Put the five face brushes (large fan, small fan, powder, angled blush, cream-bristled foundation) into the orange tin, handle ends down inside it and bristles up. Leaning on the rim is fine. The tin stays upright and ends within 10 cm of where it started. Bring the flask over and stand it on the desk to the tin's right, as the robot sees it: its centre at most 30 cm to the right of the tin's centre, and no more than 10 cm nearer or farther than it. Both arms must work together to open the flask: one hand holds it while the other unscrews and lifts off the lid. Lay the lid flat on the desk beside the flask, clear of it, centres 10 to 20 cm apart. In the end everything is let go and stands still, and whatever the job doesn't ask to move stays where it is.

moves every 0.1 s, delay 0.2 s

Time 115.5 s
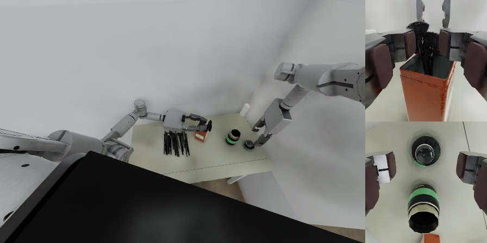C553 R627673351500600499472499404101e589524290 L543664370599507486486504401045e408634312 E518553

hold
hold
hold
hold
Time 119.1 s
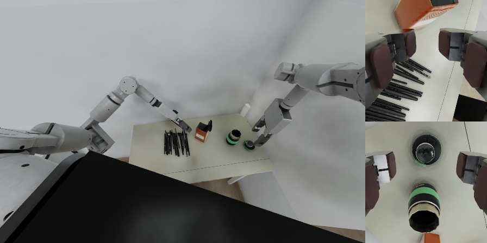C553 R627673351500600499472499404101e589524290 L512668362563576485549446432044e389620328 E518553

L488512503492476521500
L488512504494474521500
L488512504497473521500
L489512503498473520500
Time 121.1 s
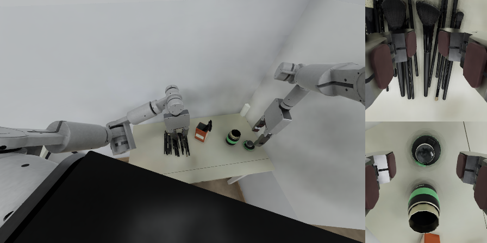C553 R627673351500600499472499404101e589524290 L499698365506600501598494516044e424618332 E518553

hold
hold
hold
hold
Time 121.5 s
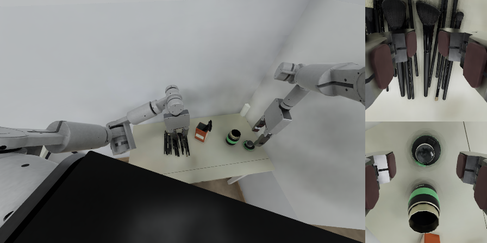C553 R627673351500600499472499404101e589524290 L499698365506600501598494516045e424618332 E518553

hold
hold
hold
hold
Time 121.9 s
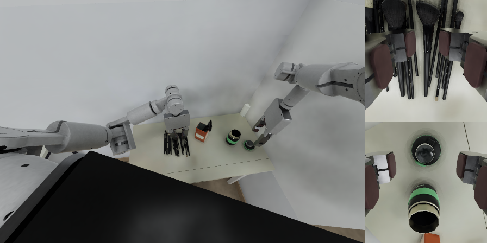C553 R627673351500600499472499404101e589524290 L499698365506600501598494516046e424618332 E518553

hold
hold
hold
hold
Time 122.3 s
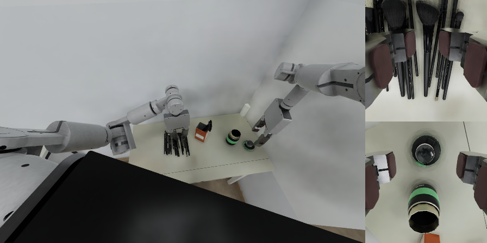C553 R627673351500600499472499404101e589524290 L499698365506600501598494516045e424618332 E518553

hold
hold
hold
hold
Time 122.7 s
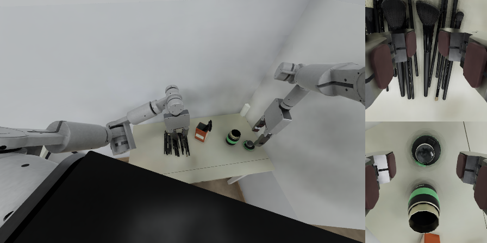C553 R627673351500600499472499404101e589524290 L499698365506600501598494516044e424618332 E518553

hold
hold
hold
hold
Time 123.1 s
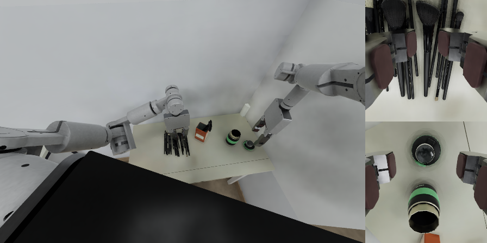C553 R627673351500600499472499404101e589524290 L499698365506600501598494516045e424618332 E518553

hold
hold
hold
hold
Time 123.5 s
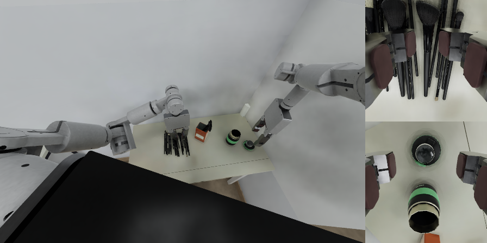C553 R627673351500600499472499404101e589524290 L499698365506600501598494516046e424618332 E518553

hold
hold
hold
hold
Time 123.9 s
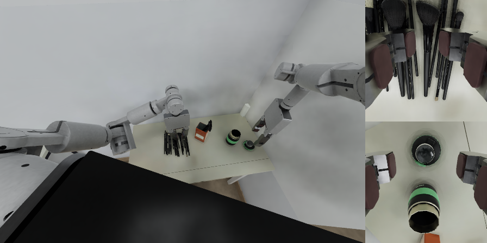C553 R627673351500600499472499404101e589524290 L499698365506600501598494516045e424618332 E518553

hold
hold
hold
hold
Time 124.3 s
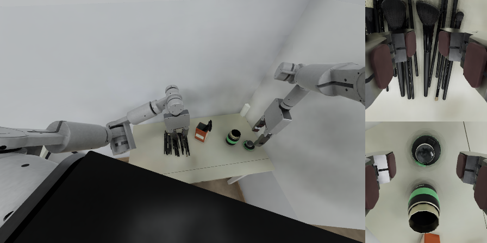C553 R627673351500600499472499404101e589524290 L499698365506600501598494516044e424618332 E518553

hold
hold
hold
hold
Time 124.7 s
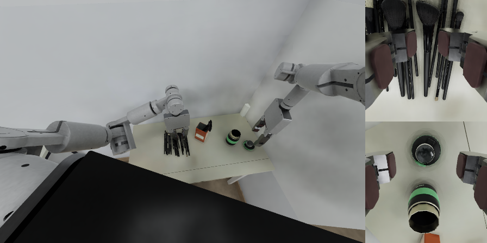C553 R627673351500600499472499404101e589524290 L499698365506600501598494516044e424618332 E518553

hold
hold
hold
hold
